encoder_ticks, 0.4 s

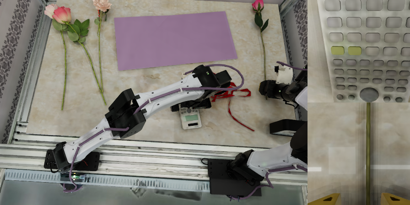R joints -32 99 49 -15 -16 -26, 335 -461 27, 49 1 -87, -3 -100 -3, 33. L joints -61 150 140 -83 0 -71, 232 -124 35, -2 5 -100, 17 -98 -5, 91. Camera 10 5 796, 29 1 -96, 6 -100 1
1678,3172,2605,1882,1867,1752,33,1350,3750,3635,1106,2050,1235,91

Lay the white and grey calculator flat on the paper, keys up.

1707,2958,2630,1729,2026,2003,62,1348,3725,3544,1206,2053,1227,92
